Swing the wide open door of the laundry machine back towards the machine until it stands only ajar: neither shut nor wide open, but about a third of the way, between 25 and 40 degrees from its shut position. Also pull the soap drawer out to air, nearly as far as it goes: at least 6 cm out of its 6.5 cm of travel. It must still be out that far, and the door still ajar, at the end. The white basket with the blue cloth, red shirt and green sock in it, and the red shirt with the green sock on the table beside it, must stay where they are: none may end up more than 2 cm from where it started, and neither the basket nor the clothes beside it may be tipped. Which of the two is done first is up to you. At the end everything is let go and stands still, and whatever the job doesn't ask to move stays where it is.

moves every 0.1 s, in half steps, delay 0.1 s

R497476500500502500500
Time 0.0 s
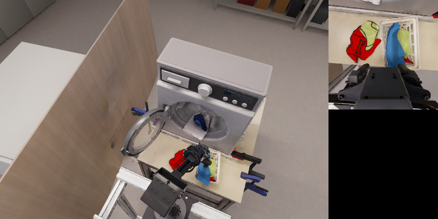C556 R532720329506599514406501534053

R495454496500504500500
R486422495503508498500
R480400497504510495500
R469394499505508494500
R463398498505508494500
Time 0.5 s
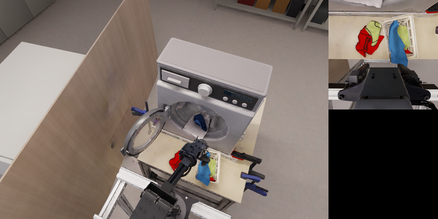C556 R527705327505599513410499543053

R453404498505508494500
R446406499506510495500
R434414503506508495500
R428420508505508494500
R418432518504504495500
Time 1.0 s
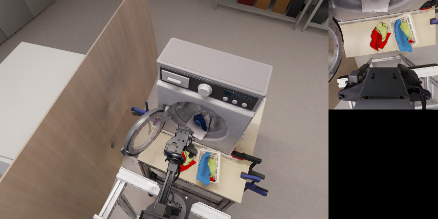C556 R513682327508599515417498556053

R413440524504504495500
R420458527500502497500
R430476531498498497500
R439482532498502497500
R440486536499504496500
